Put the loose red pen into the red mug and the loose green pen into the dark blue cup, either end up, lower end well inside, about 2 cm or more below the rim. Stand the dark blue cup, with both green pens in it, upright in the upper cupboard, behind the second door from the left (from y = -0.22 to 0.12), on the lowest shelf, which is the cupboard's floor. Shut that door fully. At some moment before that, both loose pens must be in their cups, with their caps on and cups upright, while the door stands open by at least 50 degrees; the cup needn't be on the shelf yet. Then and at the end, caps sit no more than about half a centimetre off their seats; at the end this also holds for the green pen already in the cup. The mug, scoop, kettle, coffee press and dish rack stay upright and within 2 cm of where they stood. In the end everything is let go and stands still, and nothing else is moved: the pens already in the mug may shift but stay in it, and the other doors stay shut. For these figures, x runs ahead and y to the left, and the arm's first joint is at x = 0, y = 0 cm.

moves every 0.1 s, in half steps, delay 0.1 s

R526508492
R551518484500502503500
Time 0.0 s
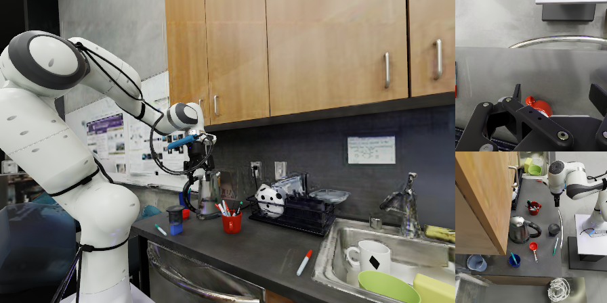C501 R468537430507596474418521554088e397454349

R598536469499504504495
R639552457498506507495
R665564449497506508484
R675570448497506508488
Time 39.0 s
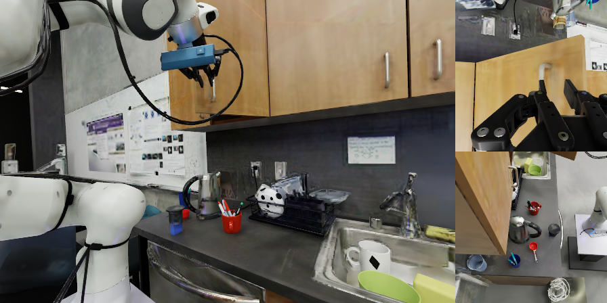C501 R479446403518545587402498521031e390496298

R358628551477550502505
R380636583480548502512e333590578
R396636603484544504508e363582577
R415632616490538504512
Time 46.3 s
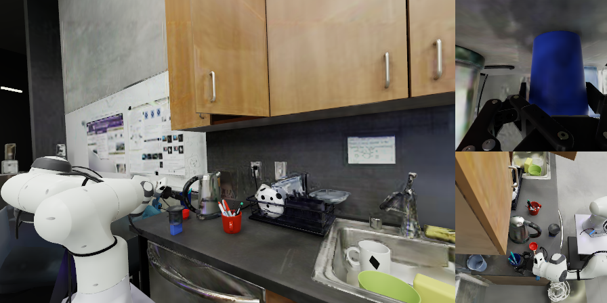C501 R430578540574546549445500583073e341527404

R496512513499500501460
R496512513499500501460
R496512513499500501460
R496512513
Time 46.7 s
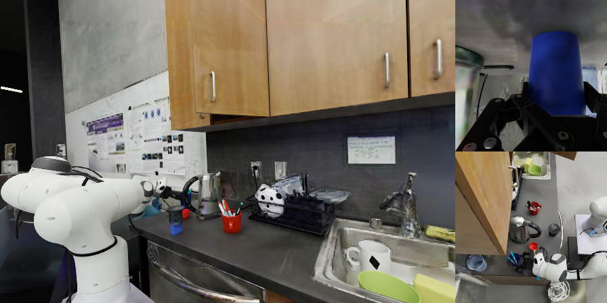C501 R430578540574546549445500583071e341527404

R496512513
R496512513
R496512510
R497492500
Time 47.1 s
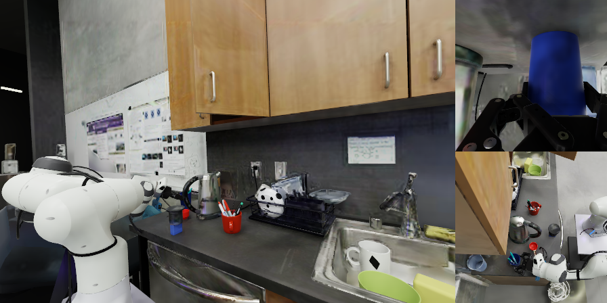C501 R430578541574546549444501583071e341527405

R497472489
R496432467
R498392449
R504354421
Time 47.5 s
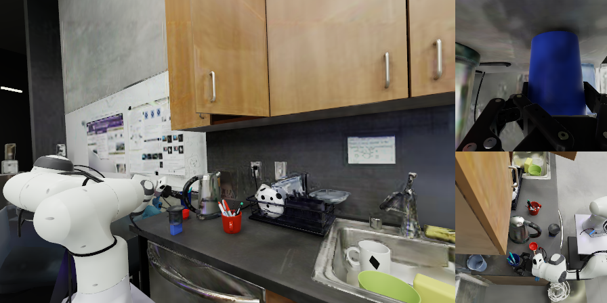C501 R430574542574545550444500583071e341525404

R510338396494500506490
R519338376493500507490e492362388
R526346366491498508490
R538356363490498510490
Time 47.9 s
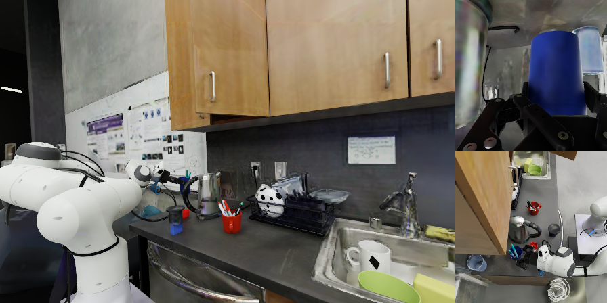C501 R431549533575542551444499583071e339513395

R545366365490498510490
R552372369490498510490
R557374375491498508490
R564378379493496507490
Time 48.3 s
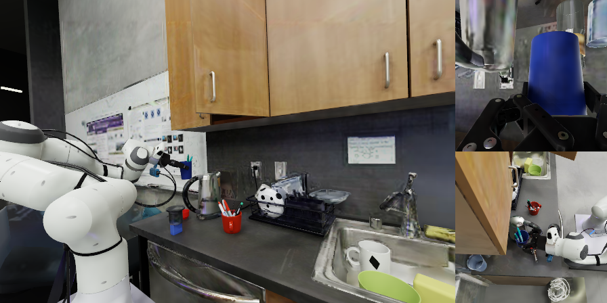C501 R438524518574543551444498583071e340499382

R570380385494496508490
R577382390494496508490
R580384395494496508490
R582386404493494507490
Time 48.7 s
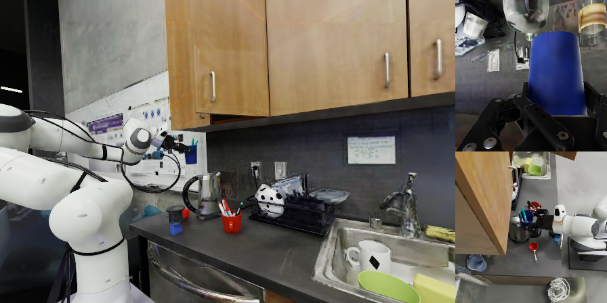C501 R450501503574543551444498583071e344489371

R586386411494494506490
R589388419494494506490
R589386428496494507490
R590380441494494508490
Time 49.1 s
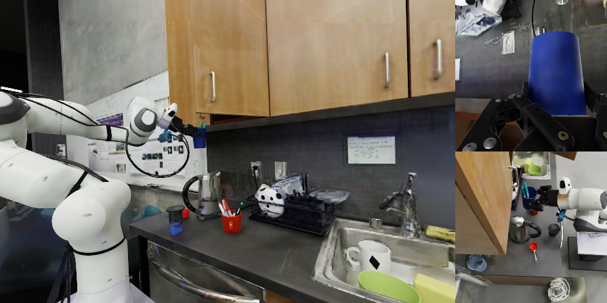C501 R465480490575542551444498583071e349481366

R591376451494492508490
R595370461493492507490
R601366469493492507490
R601370483491494506490
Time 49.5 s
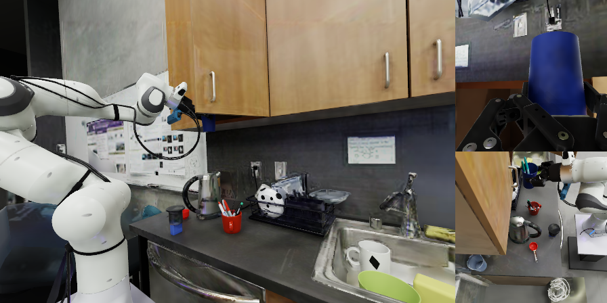C501 R479460480574543552444498583071e357473366

R598376497491494506490
R582402513491494506490e599434527
R567426524493494507490e590444524
R541460525494494506490
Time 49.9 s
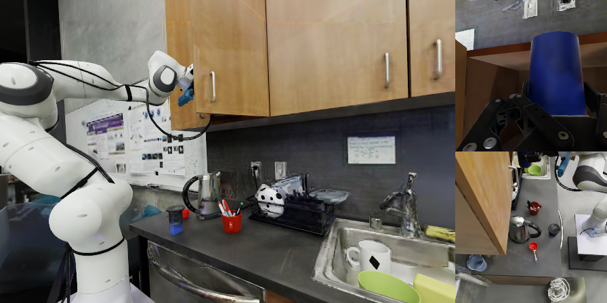C501 R493441478574544551444500583071e368464369

R521482519496494507490
R503498511494496506490
R494504506496496504490
R491506503494496503490
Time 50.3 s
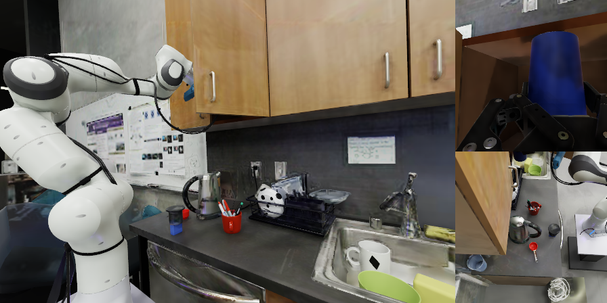C501 R498437480573545551443499582071e375460371

R490506501494498503490
R490508501494498503490
R490508501494498503490
R493510501496498504490
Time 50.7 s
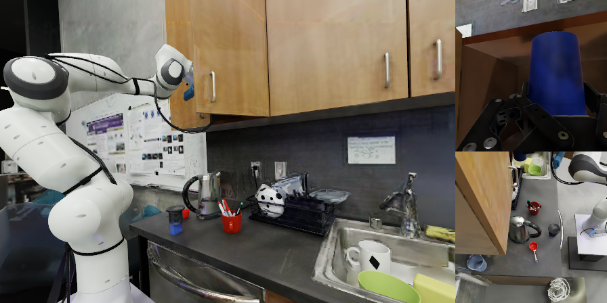C501 R498436480573545551443499582071e376460371

R493510501496498504490
R493510501496498504490
R493510501496498504490
R493510501496498504490
R493506501
R494504503
R496502501
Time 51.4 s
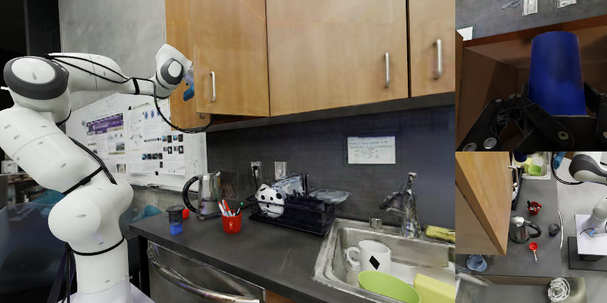C501 R497437480572547551443500582071e376460371

R497502503
R497502503
hold
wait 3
R520502517
